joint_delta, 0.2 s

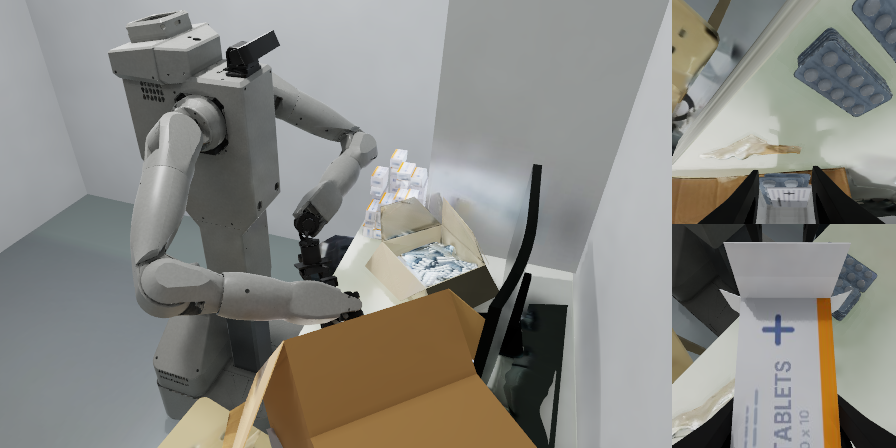R joints -45 -61 71 93 -14 19 79, 442 -236 96, -41 49 -76, 76 65 1, 51. L joints 55 25 -98 -114 -78 -37 59, 361 -145 96, 29 -33 -90, 76 65 1, 32. Camera 818 -1210 1134, -29 77 -56, 94 35 0

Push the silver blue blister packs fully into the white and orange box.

R500500500500500500500496 L463500511523458493480495
